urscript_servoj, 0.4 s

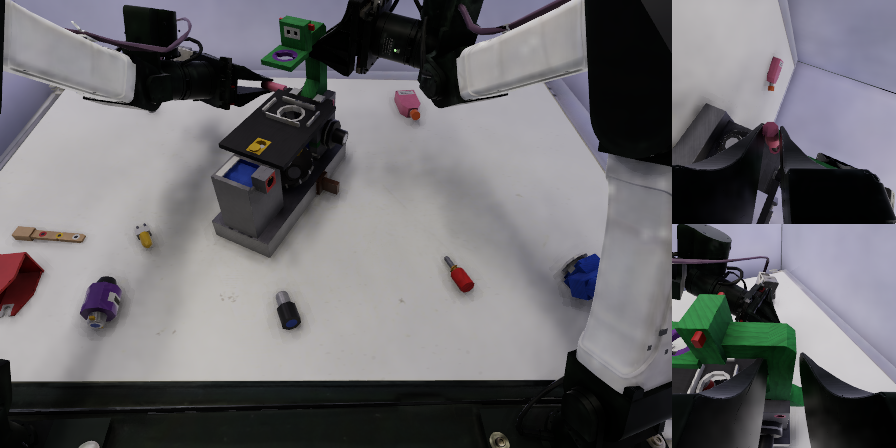R joints 17 117 77 43 -47 1, 500 -27 211, 45 89 4, 89 -45 2, 31. L joints -12 126 83 19 28 -85, 549 77 115, 69 -62 -37, 35 -16 92, 15. Camera -85 -25 483, 64 -4 -76, -3 -100 3
servoj([0.2914, 2.0479, 1.3507, 0.7509, -0.8208, 0.0184]) # right
rq_move(168) # right
servoj([-0.2121, 2.2027, 1.4531, 0.3237, 0.4919, -1.4817]) # left
rq_move(214) # left

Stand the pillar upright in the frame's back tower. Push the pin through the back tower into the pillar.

servoj([0.2916, 2.0577, 1.3489, 0.7208, -0.8210, 0.0142]) # right
rq_move(171) # right
servoj([-0.2085, 2.1982, 1.4444, 0.3300, 0.4847, -1.4863]) # left
rq_move(255) # left
